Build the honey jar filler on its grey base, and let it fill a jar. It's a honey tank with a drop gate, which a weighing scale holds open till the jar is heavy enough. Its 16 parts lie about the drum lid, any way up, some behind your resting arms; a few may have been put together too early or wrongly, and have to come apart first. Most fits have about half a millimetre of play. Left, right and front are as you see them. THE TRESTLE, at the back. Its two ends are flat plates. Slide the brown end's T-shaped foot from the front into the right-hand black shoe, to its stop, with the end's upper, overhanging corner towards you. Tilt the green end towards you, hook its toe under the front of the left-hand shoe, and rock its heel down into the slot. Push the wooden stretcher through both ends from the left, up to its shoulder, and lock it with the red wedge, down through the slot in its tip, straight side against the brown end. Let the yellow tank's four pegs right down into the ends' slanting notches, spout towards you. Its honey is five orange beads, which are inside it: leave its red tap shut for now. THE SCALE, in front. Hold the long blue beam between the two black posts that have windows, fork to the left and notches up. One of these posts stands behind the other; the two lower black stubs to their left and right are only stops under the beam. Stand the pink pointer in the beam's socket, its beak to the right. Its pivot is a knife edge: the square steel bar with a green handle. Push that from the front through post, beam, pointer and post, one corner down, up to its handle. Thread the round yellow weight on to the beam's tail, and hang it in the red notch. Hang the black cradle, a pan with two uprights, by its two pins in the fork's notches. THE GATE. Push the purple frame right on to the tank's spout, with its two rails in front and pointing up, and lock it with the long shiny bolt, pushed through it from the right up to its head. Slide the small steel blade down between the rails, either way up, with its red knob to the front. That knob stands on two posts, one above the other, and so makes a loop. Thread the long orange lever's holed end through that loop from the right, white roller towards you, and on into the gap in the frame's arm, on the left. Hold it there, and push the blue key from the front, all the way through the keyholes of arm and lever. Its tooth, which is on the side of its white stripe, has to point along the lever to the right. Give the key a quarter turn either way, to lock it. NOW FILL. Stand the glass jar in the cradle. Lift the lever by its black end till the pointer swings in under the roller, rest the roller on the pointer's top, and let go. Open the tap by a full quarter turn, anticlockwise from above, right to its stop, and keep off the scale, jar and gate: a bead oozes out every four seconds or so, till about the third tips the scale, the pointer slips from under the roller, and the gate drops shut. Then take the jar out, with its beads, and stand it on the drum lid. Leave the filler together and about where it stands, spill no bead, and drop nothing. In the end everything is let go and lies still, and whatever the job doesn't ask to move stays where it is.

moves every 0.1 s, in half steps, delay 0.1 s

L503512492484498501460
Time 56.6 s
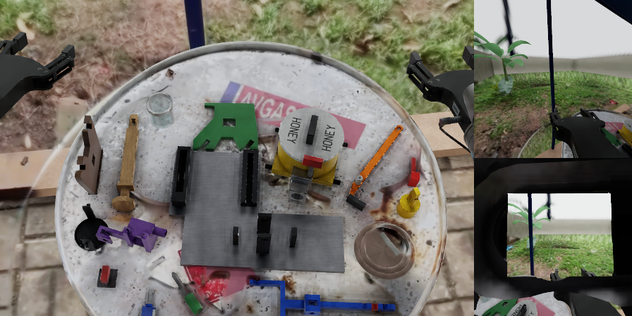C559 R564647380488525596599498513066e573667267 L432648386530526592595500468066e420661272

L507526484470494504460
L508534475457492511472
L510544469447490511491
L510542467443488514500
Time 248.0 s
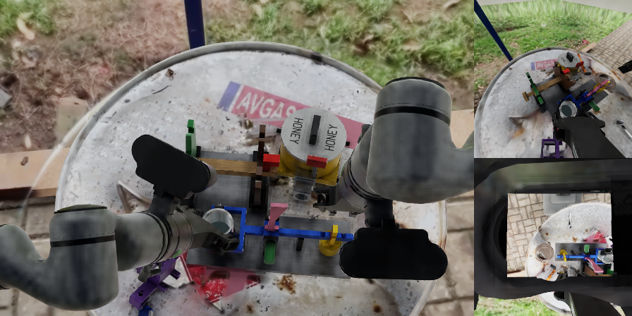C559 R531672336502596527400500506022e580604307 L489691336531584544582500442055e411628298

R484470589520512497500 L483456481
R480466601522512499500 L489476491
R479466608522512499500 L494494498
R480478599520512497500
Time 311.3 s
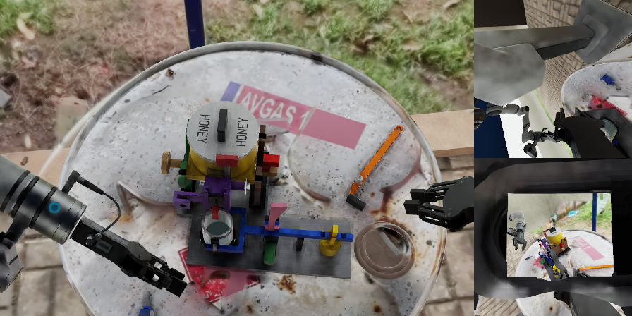C559 R559679338424554536554522582019e614641259 L479677309579546459491575566034e403624293

R538610506525512490500 L484512495562568504500
R523602513518512493500e452562471 L480514497560568504500
R493576518512506497500e456548495 L480512497558570504500
R471552522 L480512499558570504500
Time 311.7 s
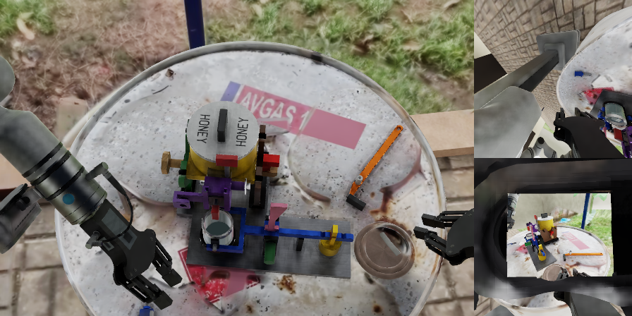C559 R564700340430552549560505580019e608652250 L475679307554568450532538587034e409618300

R477520517 L480512501556572505500e515482513
R492504506 L478512503555572507500e515488511
L478516499549574509500
L478514501547576509500
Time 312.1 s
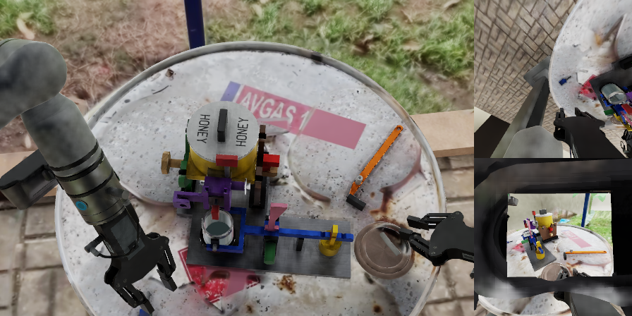C559 R561703342430552549559505580019e605655251 L471682307526587459575508566034e412613303

L478512503547576511500
L478514503545576513500
L480518503537568514500
L482522503531558514500
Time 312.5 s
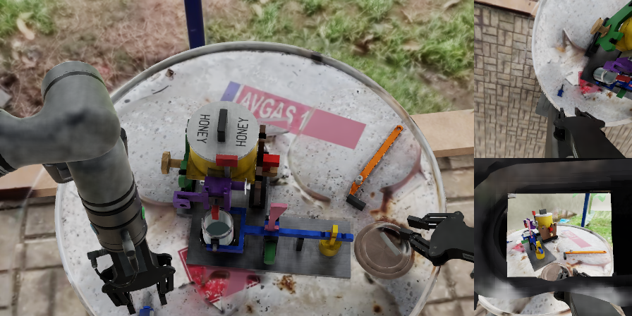C559 R561703342430552549560505580019e605655251 L467686307502598481598502518034e416610305

L490532501521536509500e514520507
L496540500510518505500e508534501
L494528498502506504500
L498510498
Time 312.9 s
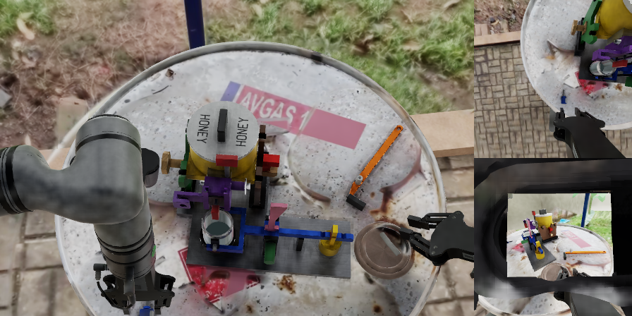C559 R561703342430552549560505580019e605655251 L465692306494599490600506500034e418613306

hold
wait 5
R487500511
R473502522
R454504533
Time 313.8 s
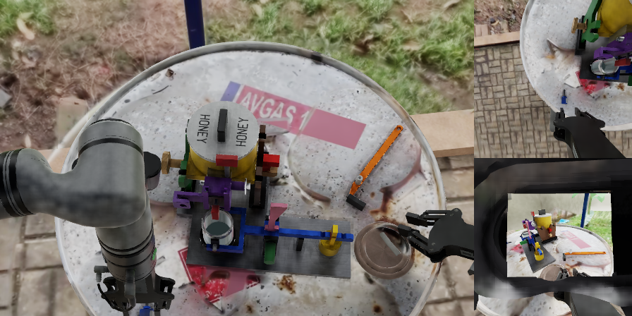C559 R559703345430551549560505580019e603656253 L465692306494599491600506500034e418613307

R442504540502500498500
R438508542
R440516540
R454520531
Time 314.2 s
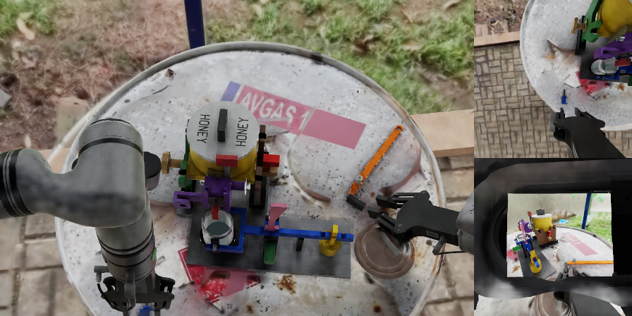C559 R548705353430551550560504580019e600658258 L465692306494599491600506501034e418613307

R463518520
R483512509
R492504500
hold
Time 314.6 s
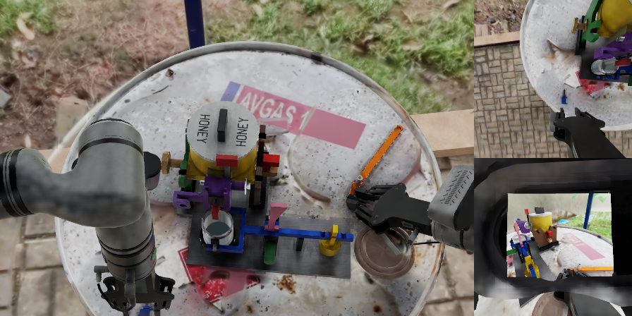C559 R543707356430551550560504580019e597659262 L465692306494599491600506501034e418613307

hold
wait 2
R500502498500500500480
R500502500500500500480
R500502500500500500491
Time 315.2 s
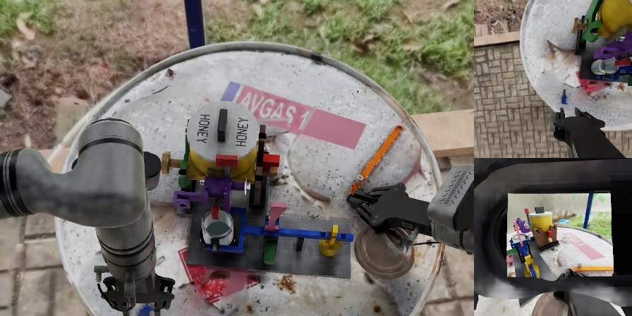C559 R543707356430551550560504580008e597659261 L465692306494599491600506501034e418613307

R500500500500500500492
R500500500500500500492
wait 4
R502478498504498496492
R502454496507494492492
R505452490522484469492
R509462481535476450492
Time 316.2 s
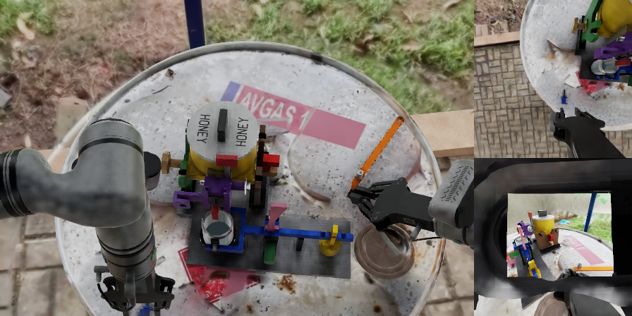C559 R543700355433555550555492583008e600657260 L465692306494599491600506501034e418613307

R508470475544466435492
R512478475548460427492
R512478475543454425492
R514476475541452423492
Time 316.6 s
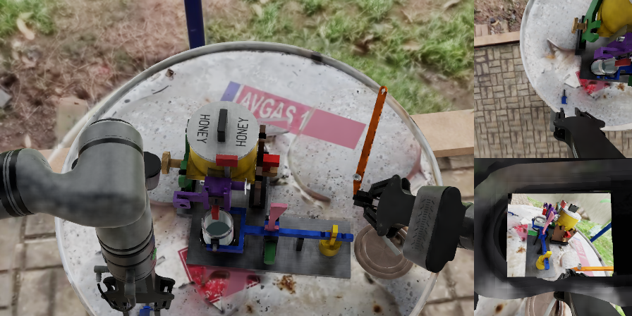C559 R544695349449568552513446583008e606651259 L465692306494599491600506501034e418613307

R510474475537448422492
R508474475531446422492
R511470479527442422492
R511470479523440420492
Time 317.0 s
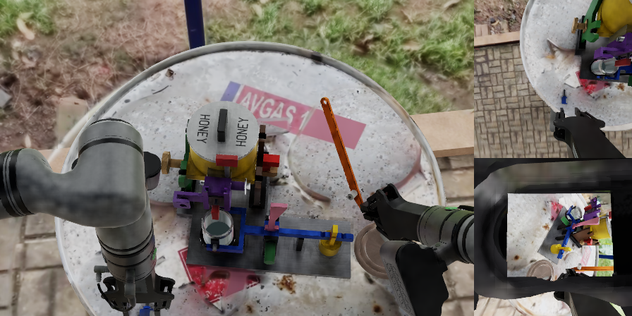C559 R545691342469580552448440561008e610641270 L465692306494599491600506501034e418613307

R509470479517438423492
R505466480513436425492
R497468484508444433492
R487472487504450442492
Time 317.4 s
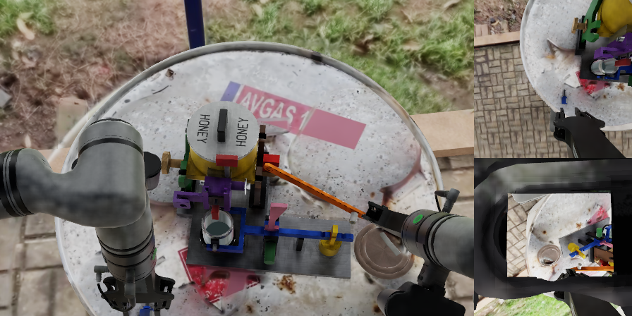C559 R546686337492586550405478523008e604627289 L465692306494599491600506501034e418613307

R468480496502468464492
R454486501501484484492
R468492500502492496492
R488498499
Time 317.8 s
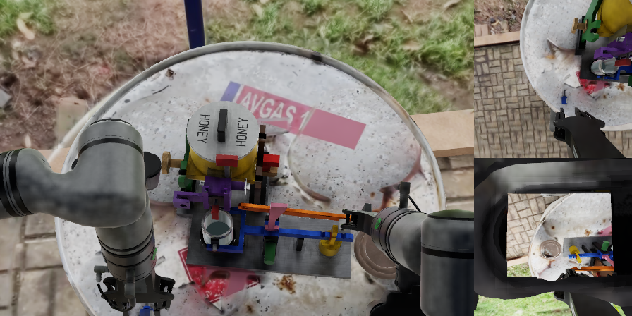C559 R540683336499586551400494507008e593621300 L465692306494599491600506501034e418613307

hold
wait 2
R500500498
R502502498502502498492
hold
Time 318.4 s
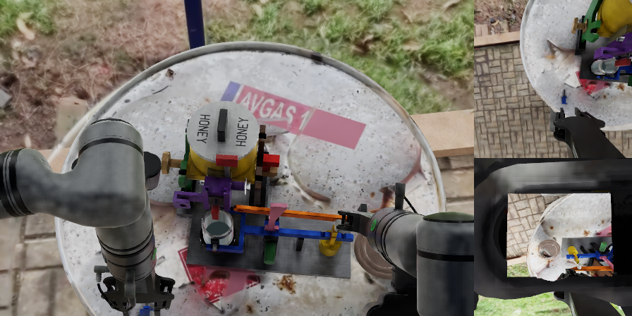C559 R540683336500586551400495508008e592621300 L465692306494599491600506501034e418613307

hold
R490498501
R484498501
R478500503
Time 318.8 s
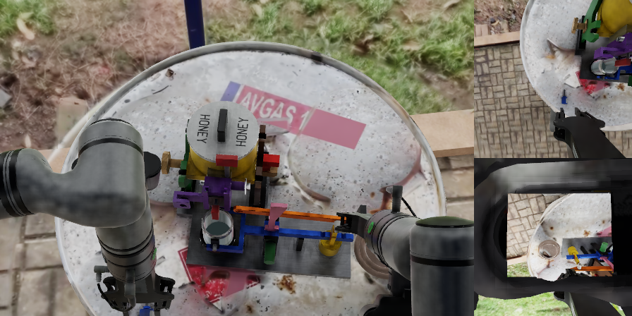C559 R539683336500586551400495508008e589621301 L465692306494599491600506501034e418613307

R478498505
R484498503
R486500501
R486500501
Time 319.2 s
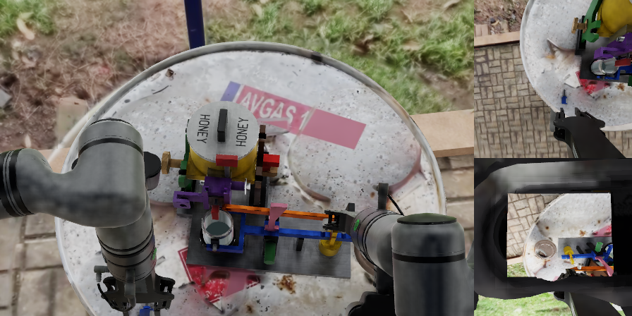C559 R536683337500586551400495508008e586621303 L465692306494599491600506501034e418613307

R484498503
R490498503
R490500501
R486500501
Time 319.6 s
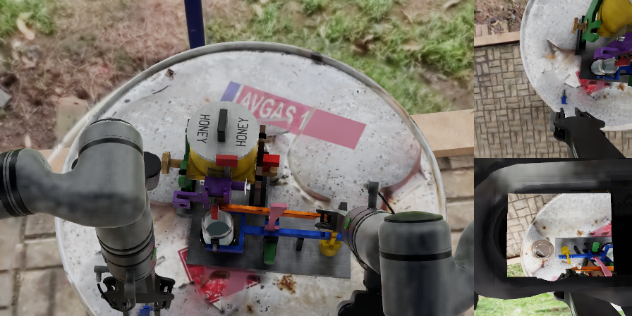C559 R533683337500586551400495508008e583621304 L465692306494599491600506501034e418613307

R488498501e492488504
R496498500e500488502
hold
hold
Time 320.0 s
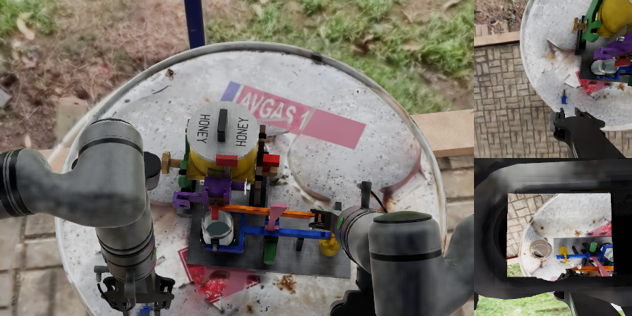C559 R531683337500586551400495508008e582620305 L465692307494599491600506501034e418613307

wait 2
R492504500500500504492
R486506501
R480508501502500506492
R474510502502500508492
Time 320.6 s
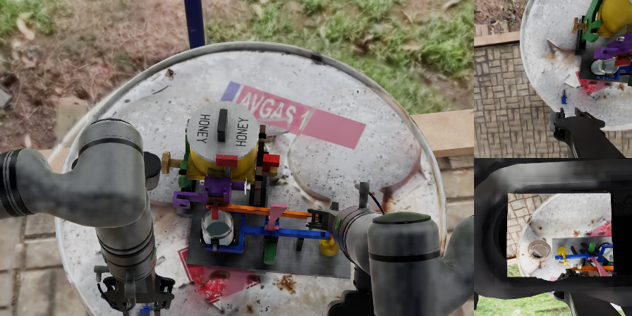C559 R529684337498585552401492508009e582621305 L465692307494599491600506501034e418613307

R476512501501500510492
R480512499501500512491
R482512501501500512492
R482512501501500512491
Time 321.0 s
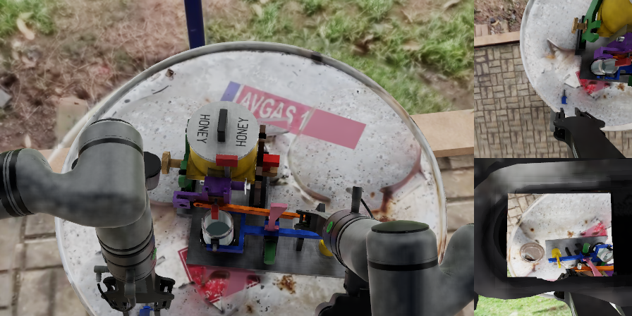C559 R525686338491584553401485508009e582624304 L465692307494599491600506501034e418613307

R488508501500500508491
R490508499500500506492
R488508499500500506491
R486508499500500508491
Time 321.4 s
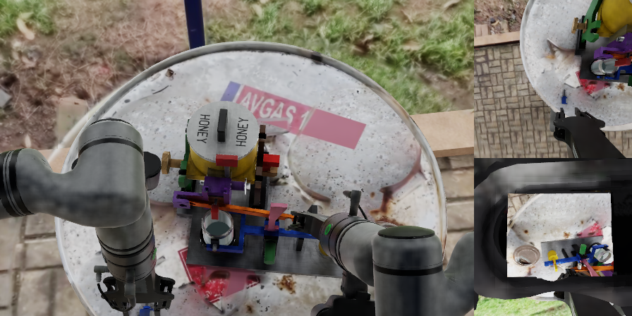C559 R522687338487583553402480507009e584626302 L465692307494599491600506501034e418613307

R492504500
R492504500500500504492
R488506501500500506491
R490506499
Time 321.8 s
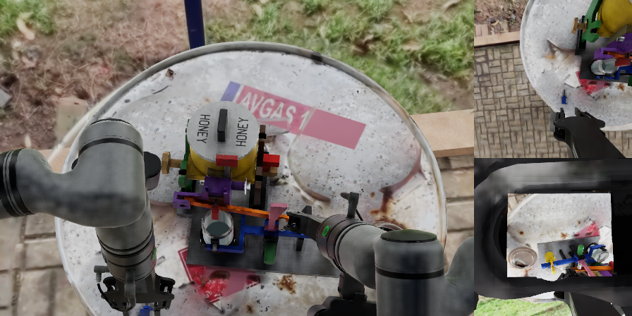C559 R520688338484583554403476507009e585628302 L465692307494599491600506501034e418613307

R496502498
hold
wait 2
L498510504
L498522506
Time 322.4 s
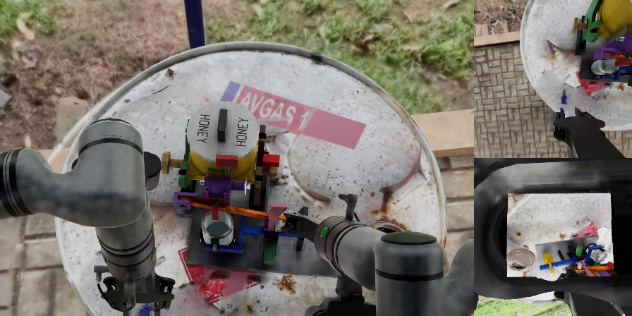C559 R519689338483583554403475507009e585629301 L465692307494599491600506501034e418614306

L498538506500500498500
L499548508
L496552504
L498552498
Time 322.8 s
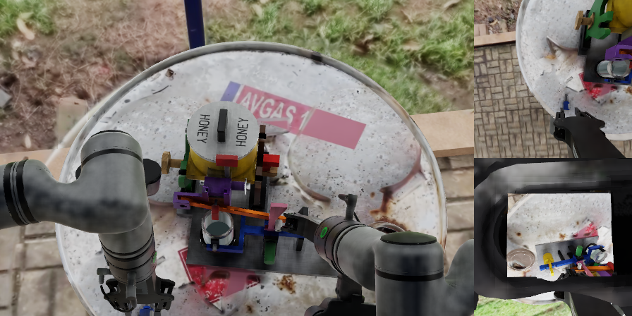C559 R519689338483583554403475507009e585629301 L464700308494599491600506500034e417618305

L500542496
L502532496
L502516498
L500506498
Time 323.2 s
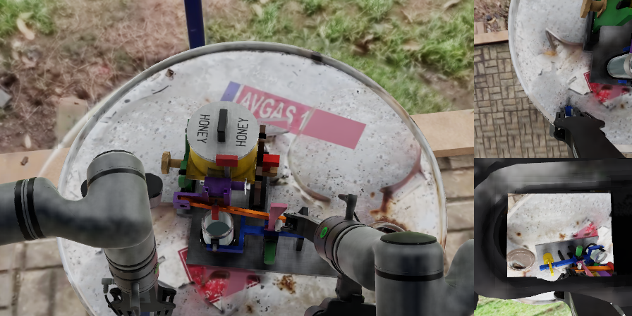C559 R519689338483583554403475507009e585629301 L464708308495599491600506501034e417623304

hold
hold
L500500500500498498465
L500500500500498500465
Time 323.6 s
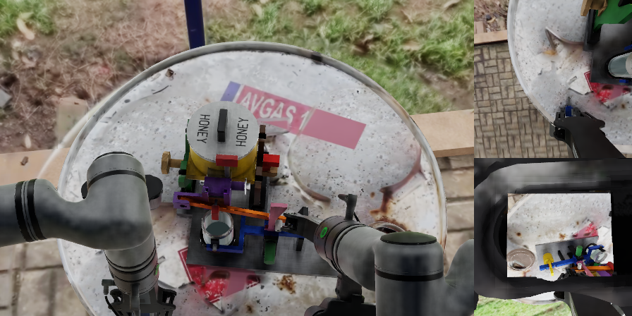C559 R519689338483583554403475507009e585629301 L464709308495599491600505501022e417623304

L500500500500500500478
L502498500500500500481
L500500500500500500481
L500500500500500500481
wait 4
L502476502
L502454504502502504490
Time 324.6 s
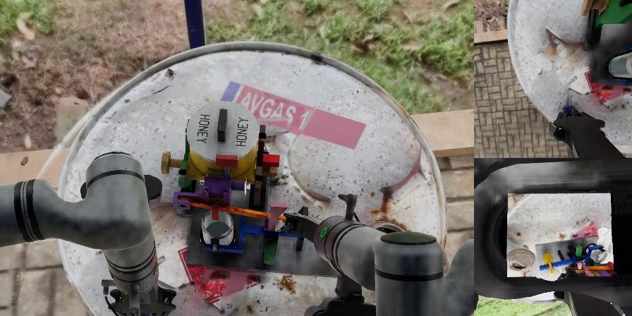C559 R519689338483583554403475507009e585629301 L464707308495599490600505501020e419621305

L513438521505506516490
L526430532507508524490
L543424545510512531490
L547422549510514539490
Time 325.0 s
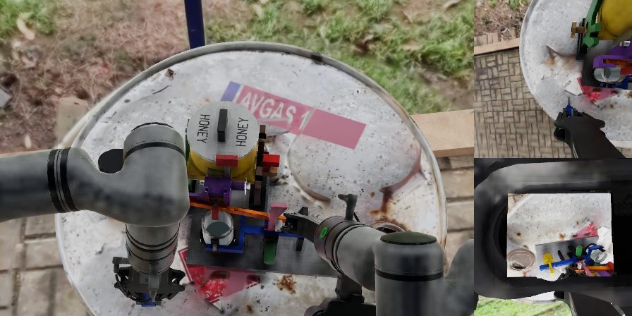C559 R519689338483583554403475507009e585629301 L468693314478598495598522499020e434613311

L547430549510514537490
L543440547508514534490
L529462546505508522490
L521480545505504512490e557472486
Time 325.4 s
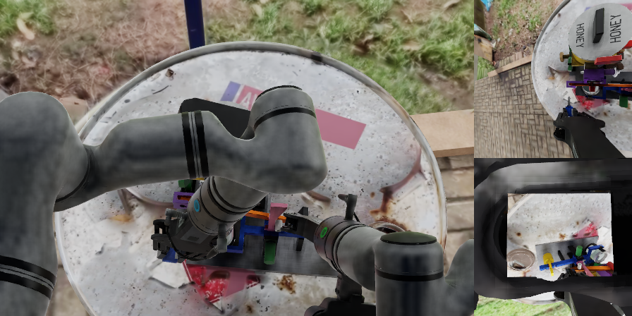C559 R519689338483583554403475507009e585629301 L476681325457590503590543493020e458604313

L506492526502500506490e526480492
L508496505
hold
hold
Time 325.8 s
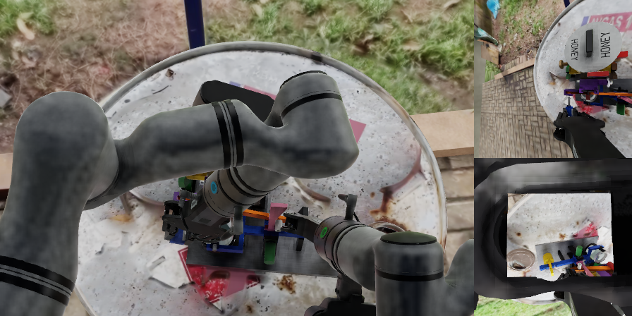C559 R519689338483583554403475507009e585629301 L477680328455589504589546493020e463602312

hold
L500502500502500494490
L502504498503500488490
L498502502501500492490
L499500508
L501500510
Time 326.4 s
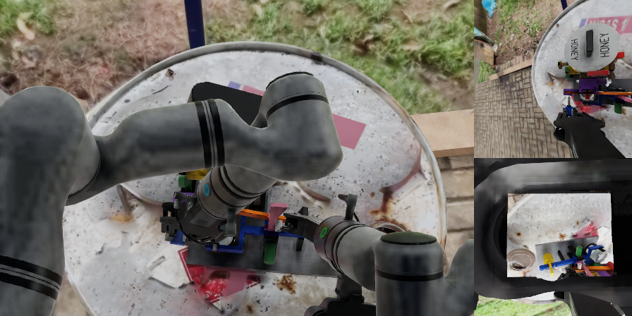C559 R519689338483583554403475507009e585629301 L477681328459591505591541493020e460601312

L501500510e502486498
L500500508e504484498
L502496508
L500498506503498510490
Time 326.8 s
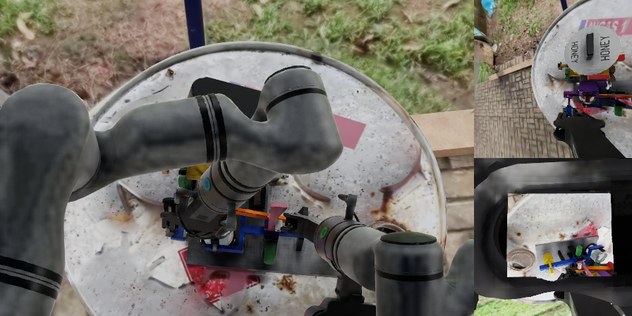C559 R519689338483583554403475507009e585629301 L477681330459591505591541493020e462600312

L500500504503498520490
L502500500500502504490
L502500498499502484490
L500500502499500476490
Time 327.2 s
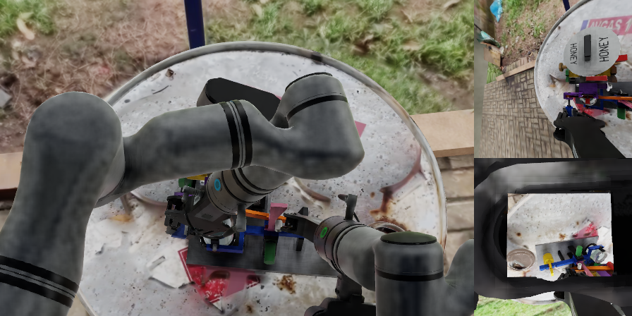C559 R519689338483583554403475507009e585629301 L477681330457590506590543494020e463600311

L500500502499500476490
L500500504499498488490
L498498504500498500490
L500500504500500508490
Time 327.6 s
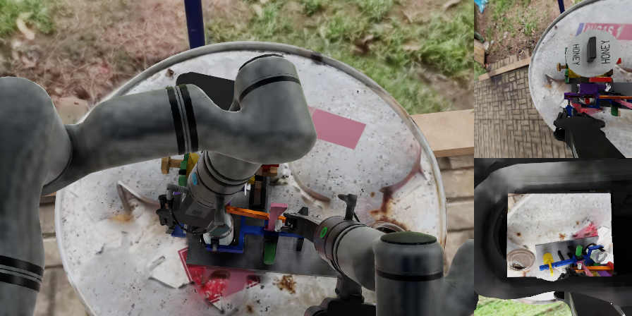C559 R519689338483583554403475507009e585629301 L477681331466594505594534494020e456599313

L500500504501500510490
L500500504500500508490
L500500504500500508490
hold
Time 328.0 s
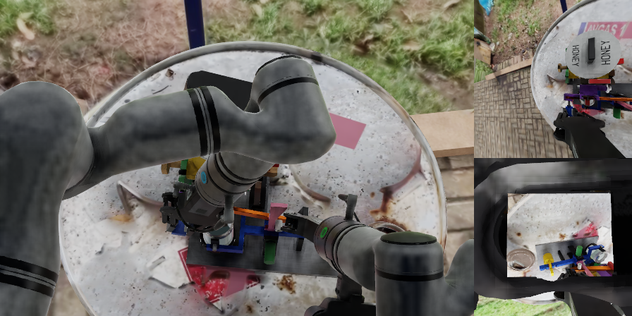C559 R519689338483583554403475507009e585629301 L477681332461592505592539494020e459599312

hold
hold
hold
L500500506
L501500510
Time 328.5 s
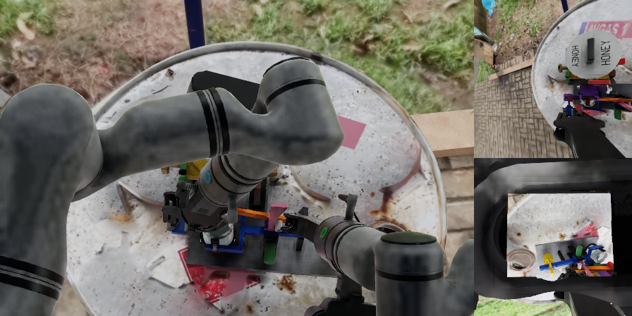C559 R519689338483583554403475507009e585629301 L477680332459591505591541494020e461599312

L501500512
L501500514
L501500512
L501500510500500498490
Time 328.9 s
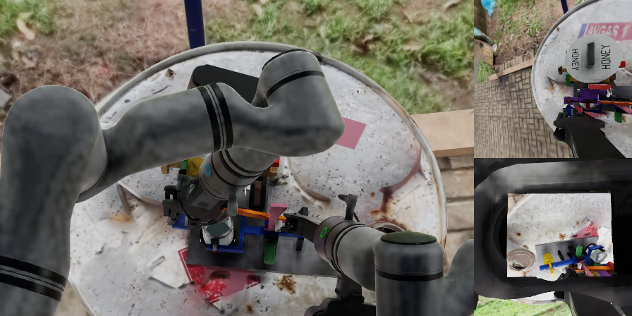C559 R519689338483583554403475507009e585629301 L477680334459591505591541494020e462600312

L501500510
L502500508
hold
hold
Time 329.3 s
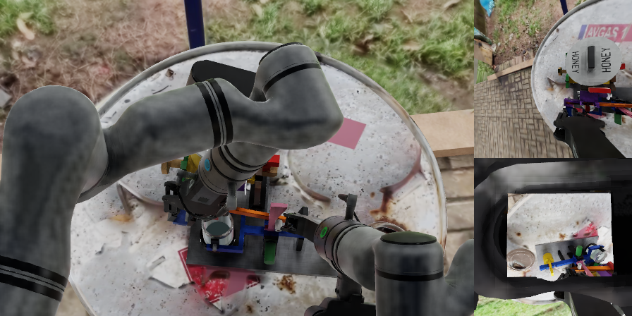C559 R519689338483583554403475507009e585629301 L477680335460592504591540494020e460599312

hold
L500500502501500488490
L502500500501500476490
L500500500498500466490
L500500500496500462490
